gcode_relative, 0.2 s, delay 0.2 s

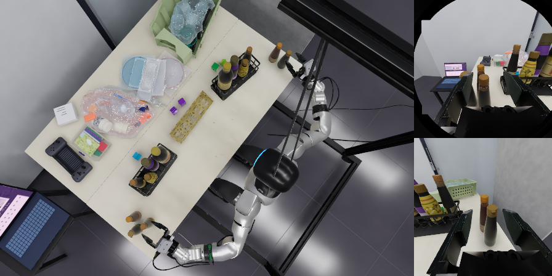R 210 -493 159, 96 -29 -5, -29 -96 -2, 54. L 238 458 177, 100 7 2, 7 -100 1, 56. Camera 157 174 1410, 10 -12 -99, -78 -62 0

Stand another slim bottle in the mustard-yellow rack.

T1 G91 G1 X0.3 Y-2.8 Z-2.6 A-0.2 B-0.1 C-0.5 S55.2
T2 G91 G1 X-0.5 Y1.5 Z-2.1 A-0.1 B0.0 C0.1 S56.1
